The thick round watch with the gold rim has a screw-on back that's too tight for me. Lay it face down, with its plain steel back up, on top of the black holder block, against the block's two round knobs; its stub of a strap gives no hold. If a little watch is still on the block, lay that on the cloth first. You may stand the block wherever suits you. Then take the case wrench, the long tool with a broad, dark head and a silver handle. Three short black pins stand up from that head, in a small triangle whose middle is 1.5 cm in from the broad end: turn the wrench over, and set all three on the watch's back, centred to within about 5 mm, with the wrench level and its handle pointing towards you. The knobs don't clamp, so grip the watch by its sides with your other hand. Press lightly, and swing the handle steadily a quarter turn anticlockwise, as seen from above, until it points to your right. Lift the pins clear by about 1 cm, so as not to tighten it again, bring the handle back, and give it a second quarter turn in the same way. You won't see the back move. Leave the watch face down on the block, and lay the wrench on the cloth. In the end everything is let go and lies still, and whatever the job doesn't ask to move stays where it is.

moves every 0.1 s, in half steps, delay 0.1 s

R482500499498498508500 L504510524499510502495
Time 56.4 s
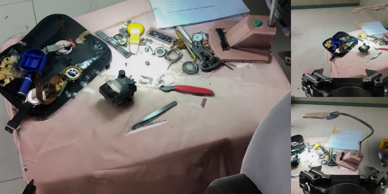C553 R573659399464560572590502543104e679617299 L457661334502559581600498499104e502623200

R463502498496494514500 L510520546498520506495
R452502500495492517492e505492535 L512526563498526508490e388514524
R452502500493494519492e506488539 L513528566498528508493e380510532
R460502502496494515494 L512528557498524506495
R457502499496494515493 L509528558498524506492
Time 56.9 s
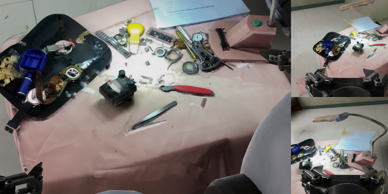C553 R562659398452557567586516548097e678617303 L459666348515561578598504479093e482625206

R452504500493492517495 L512530563498526508493
R454502500495494517500e494506521 L509526560498524508495
R458502503495494517494e494504521 L511526559497524505493e405496560
R453504498493492519495 L510528565498526508494e403492569
R458502501495494517500 L507528560498524508495
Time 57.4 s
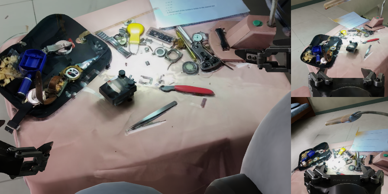C553 R551660397440552561579530553090e676620306 L462672362527563573591508459084e463627219

R456502501495494517494 L509530558496524507493
R450502501493494519494 L508528562495526509494
R458502501494494515500 L504522555495522509495
R452502502495494517494 L503522557491522512494
R442502501494492523495 L506526564485524517495
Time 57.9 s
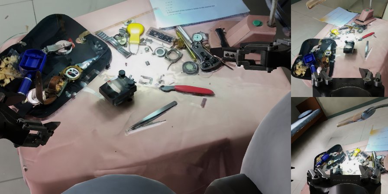C553 R538660396427544553569546556082e670627308 L466680377538569561578512438074e445627241

R461506500494494515500 L498512547491516512500
R462506504494496515494 L498512545489516511495e468486582
R442502499494492523495 L501524552481520518500
R432506498491490527492 L500518570480524522493
R435508501491490525494 L502516571482524520495
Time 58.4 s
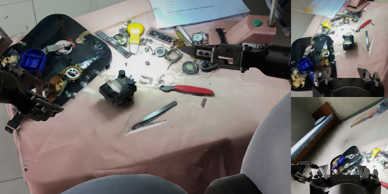C553 R525660395417533545555560558074e663634309 L466685388537581545564513425067e437625264

R435504503491490525491 L502520571480524520493
R435508501491490525494 L502520569480524522495
R437508502492492523492 L500518568482524520493
R444510502492494521494 L500516560483520516500
R460506504494496515500 L497514543486514513500
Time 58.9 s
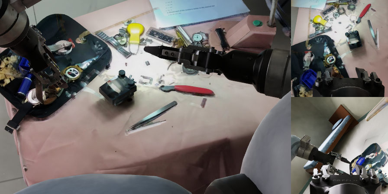C553 R507660394407515534533575557061e651643313 L468691405528594521542507410057e439620298

R468506504495496511494 L497510534489512511500
R470502502497496512495 L497512528491510510500e511464561
R473502501497496510500 L499508527492508508500e508462554
R481504503496498507500 L492506521494506509500
R484502504498498506500 L497504518494506507500
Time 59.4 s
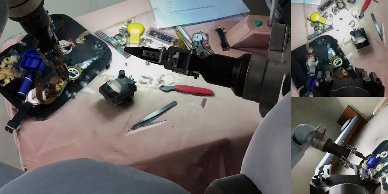C553 R500661394405508531525579556056e644646315 L468693412523597512534503406056e443614314

R487502501498498506500 L499506512495504503500
R489502501 L499504512497504503495
R487502501499500504500 L497504510497504505495e502474523
R487498501498498506500 L501502511497504503500e503468528
R487500503 L494502513497504505500
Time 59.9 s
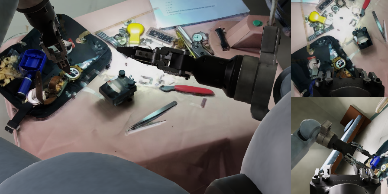C553 R497661393404504529519581555056e641647316 L469694415519598507529501404052e446610321

R493502504 L496502507
hold
hold
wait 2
L502530507
L508558515500502500500
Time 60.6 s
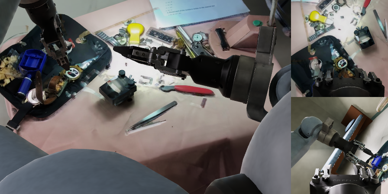C553 R496661394404503529519582554056e639648316 L468696417518598506529501404052e448609324

L511554507
L506544500
L503542503
L506536500
L505524497e504496507
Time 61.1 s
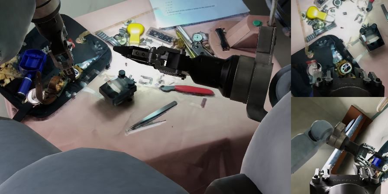C553 R496661394404503529519582554056e639648316 L470706419518598506528500404052e453611327

L500510500500500500473e499492504
L496502501499502502473
L498498501500500500481
L500498500500500500486
L502500501500500500486
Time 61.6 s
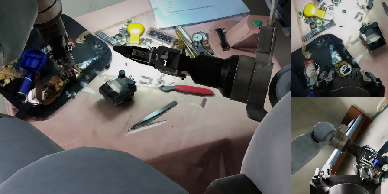C553 R496661394404503529519582555056e639648317 L470709418518598505527500404039e453611327

L502500501500500500486
R498498499499496504500 L506484502
R496498501498494506500 L510470503
R493502502498492506500 L514448504503500495490
R490504499498488506500 L515436498506500491490
R491506502497488505500 L510440492511496482490
R493504504497488505500 L514448487515496475490
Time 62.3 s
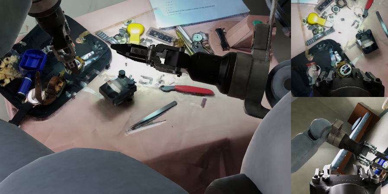C553 R494660394402497521509583555056e637648321 L474697418525597509529501404039e448609322

R492504500498488506500 L503462480516494471490
R491504502498488506500 L504464478517494467490e452506431
R489506501497488505500 L504464478517494467490e458504431
R491506504497488505500 L498466477517494469490
R491504502497488505500 L504466478517494467490
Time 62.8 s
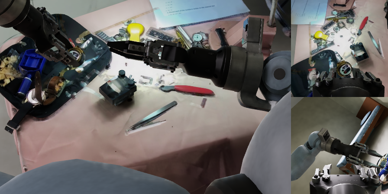C553 R492659395401491512499583555056e633647326 L474688413547585523535506406039e438611307

R491504502497488505500 L501466480517494467490
R491504502498488506500 L499466479517492467490
R491506502498488506500 L499466479517492467490
R491506502497488505500 L498466477517492467490
R491506502497488505500 L498466477517492467490
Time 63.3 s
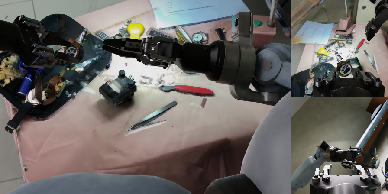C553 R489659395401484501487584553056e627646334 L475678408570560539543509410039e434616291

R493506504497488505500 L498466477515494467490
R493506504497488505500 L497466479515494467490
R491506504499488504500e475484539 L495468480517492467490
R491506502499488504500e475482541 L492470477517492469490
R492502506498488506500 L494470476515492469490
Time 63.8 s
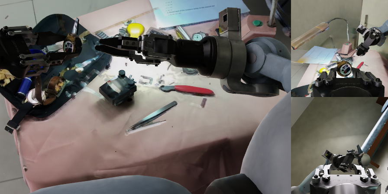C553 R487659395403478490476583550056e620644341 L475669403581530550550508414039e434621281

R492502506498488506500 L496468478515492467490
R492506506498490506500 L496470478515492469490
R494506507497492503500 L499476481512494472490
R495508505498494501500 L497482487510496480490
R497504503498494501500 L498484491509496484490
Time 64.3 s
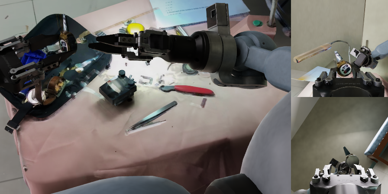C553 R485658396406472482467582548056e612641348 L475661398582503556556505417039e438626275

R496504501498494501500e483484524 L498482491508496486490
R498504501498494501500e487484524 L500486492506496487490
R498504501 L500488494506496487490
R497504503499498502500 L500488494505498489490
L500490494505498489490e501502498
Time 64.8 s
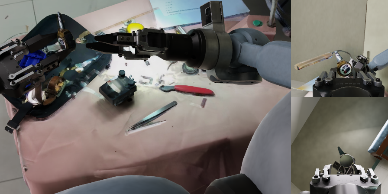C553 R484658396407470479463581545056e608638352 L475658396581491558559503419039e440629273

R498502501499496502500 L497488495507496489490e501500496
Re490488516 L500496494503498495490
R497502503e497490512 L499498498
R500504500
R501504502 L498496499
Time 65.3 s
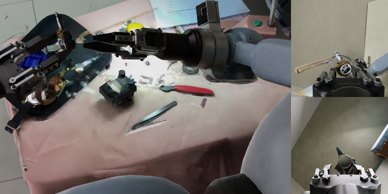C553 R484658396408469477462581544056e605637354 L475656395579486559560502420039e441630273

L498496499
hold
hold
hold
hold
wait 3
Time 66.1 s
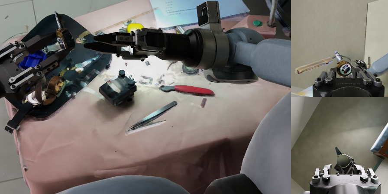C553 R484659396408469477462581544056e604637354 L474656395579485559560502420039e441630273

R477494500
R455490498503500497500
R452486495
R463486492
R477494494
R487494494
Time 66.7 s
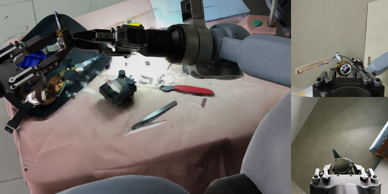C553 R475657395407471477463581545056e601636355 L474656395579485559560502420039e441630273

R494496498500500500469
R498498499500500500469
R500498500500500500478
R500498500500500500486
R500498500500500500486
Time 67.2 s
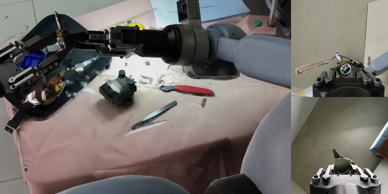C553 R474656395407471477463581545040e600636355 L474656395579485559560502420039e441630273

R500500500499500502486
L500500500500500500515
Re502494507 L500502500500500500515
Re506494508 L499500502500500500513
hold
hold
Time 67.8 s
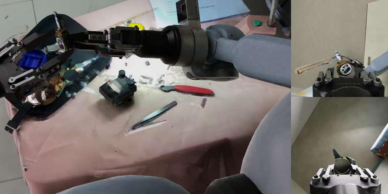C553 R474656394408470476462581545040e600635356 L474656395579485559560503420053e440629272

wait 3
L481508487
L462512473498502501500
R498506501508498494490 L450524478493502511500
R496512499516496488490 L451532489489502518500
R494512498525492484490 L465538507485504525500
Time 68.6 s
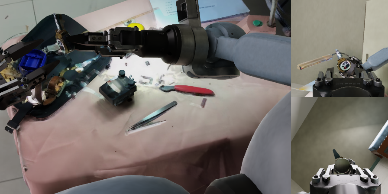C553 R474658395407474475465581548040e600634357 L468659391581490558559503419053e439627273

R491514495529488483490 L476544520482506528500
R488514497532488482490 L480540528483506531495
R490520499532490480490 L480540528483506531495e476464535
R493520496532490480490 L479540525483506531494e478462536
R493516496532488482490 L479542525483506533500
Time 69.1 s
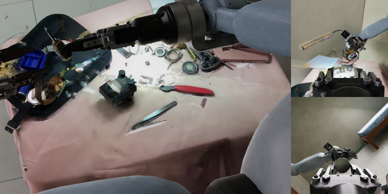C553 R472663395407499463473571566040e601627364 L462670396582520553553505415049e434620280

R491514494530488481490 L481542526483506533500
R490516497530490479490 L481540526483506531500
R491518494530488479490e502458530 L483538526484506529500
R492518492530488481490e497456528 L485538527485506527500
R497520495532488480490 L488526522489504520495
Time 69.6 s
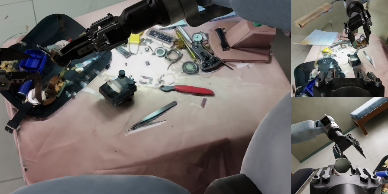C553 R470669395414529459479553582040e602617372 L456683402574553541546505411046e432614290

R504522499530488479490 L492516514492502514495
R517522507528488479490 L495510505496500507500
R530528510529488477490 L501504502
R539532517529488477490 Le496488507
R539530517529488477490 Le494486507
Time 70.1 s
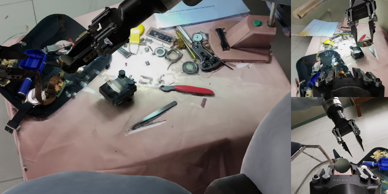C553 R475676398426556463478532592040e603607377 L456685404571558539545505411042e432612295

R539530517529488477490 L497502497
R540530515527488476490
R540530515527488476490
R541530517530488475490
R541530517529490477490
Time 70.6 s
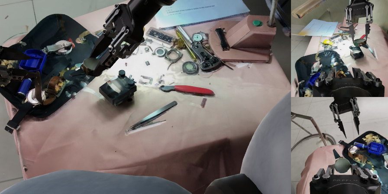C553 R486685403443578474473512595040e604599381 L456685404571559539545505411042e432611295

R534528513524490480490
R523520506514494485490
R514520504511496490490
R510522503508496494490 Le496488507
R511524499506498493490 Le496488507
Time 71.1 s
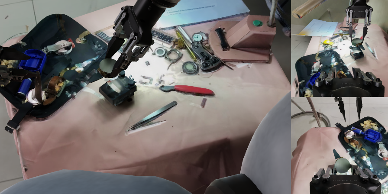C553 R491690406453587482469502595040e604595382 L456685404571558539545505411042e431611295

R508520502505498495490
R508518500
R505516497
R502516499e491494502
R500516500e491492502
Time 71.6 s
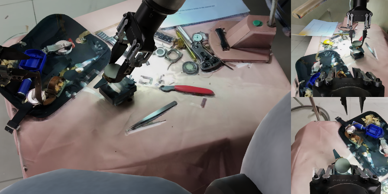C553 R493694406455588484468501595040e603595382 L456685404571558539545505411042e431609295

R501514502503500497490
R499508502
R501504498 Le498492506
Le498492506
hold
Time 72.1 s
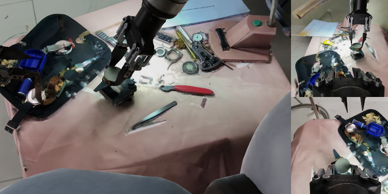C553 R493696407456589485468500595040e602594382 L456685404571558539545505411042e430609295

hold
hold
hold
hold
hold
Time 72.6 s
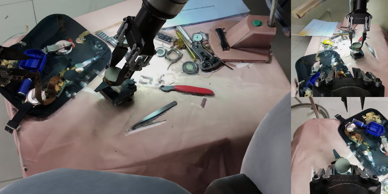C553 R493696407456589485468500595040e602595382 L456685404571559539545505411042e430608295

R502510499
R504520499
R506524500
R503520503
R503512505
R503508505
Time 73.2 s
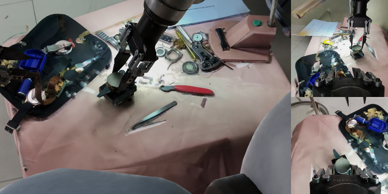C553 R494700407457589485468500595040e602596382 L456685404571559539545505411042e430608295

R503502505
R503502505
R503500505
R505500505 Le498490508
R503500503 Le498488508
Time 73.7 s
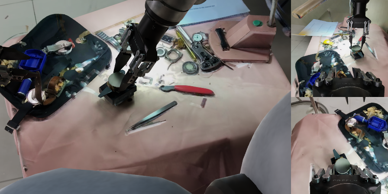C553 R495701407457589485468500595040e602597382 L456685404571558539545505411042e430608295

R503502503
R501502502500500500514
R501502502500500500509
R501502502500500500506
hold
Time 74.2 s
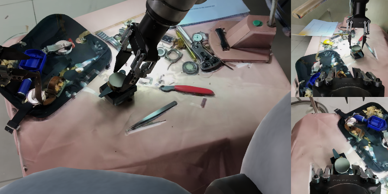C553 R495701408457589486468500595048e603596382 L456685404571559539545505411042e430607296

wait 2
R508484500
R514468502
R501460490494502507500
R482460474487502511500
R467474454482500514500
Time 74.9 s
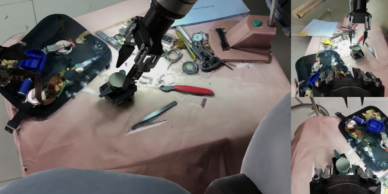C553 R495695406454587482469503595048e605596382 L456685404571559539545505411042e430607296

R454486448479500517500
R457494451479500515500
R455496453481502516493
R451494452481504518493
R457496453481502516495
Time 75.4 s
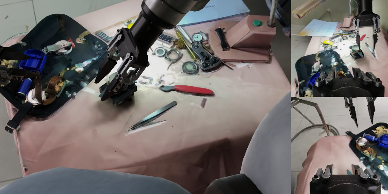C553 R485693394443576469468514594045e604601380 L456685404571559539545505411042e430606296

R457496451482504520500 Le498490508
R455496451482506528500 Le498490508
R473502462487504519500
R476504465489506520500 L527506507499502502500
R463492461488508530500 L556508517
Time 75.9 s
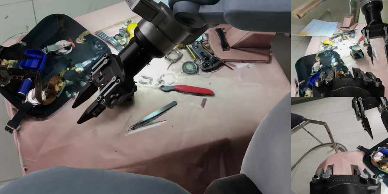C553 R474692382428558461467521592042e604612375 L456685405570559540545505411042e429605296

R478502465489506518500 L549506511
R484504473491504512500 L553506510498502501500
R473490476493506519500 L558512514
R472500464490506522500 L578510517499504504500
R484502475492504514500 L556510509
